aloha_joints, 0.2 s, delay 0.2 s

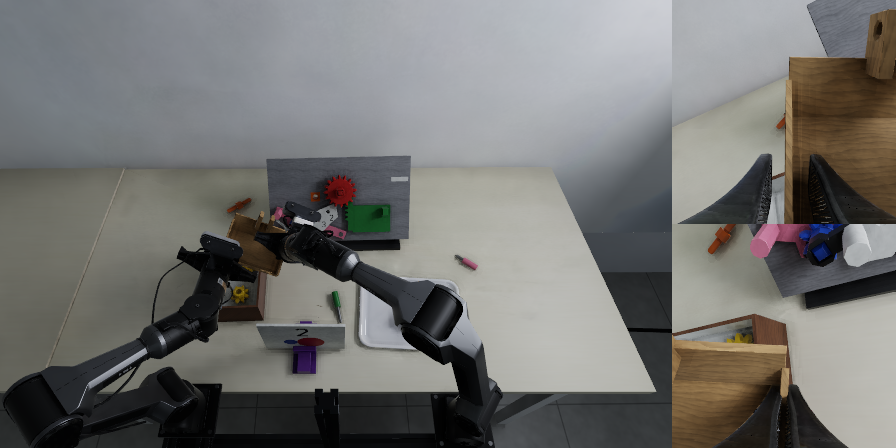R joints 64 115 -99 -14 48 75, 322 106 195, 44 33 -83, -10 -91 -41, 4. L joints -44 61 -29 83 41 -77, 297 233 244, 91 8 -40, -10 -90 -41, 23. Camera -168 -41 1030, 56 3 -83, 4 -100 -1
[-0.760, 1.063, -0.504, 1.446, 0.713, -1.345, 0.24, 1.109, 2.005, -1.724, -0.236, 0.842, 1.302, 0.04]

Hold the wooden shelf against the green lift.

[-0.758, 1.061, -0.507, 1.440, 0.711, -1.338, 0.00, 1.109, 2.005, -1.723, -0.238, 0.843, 1.307, 0.00]
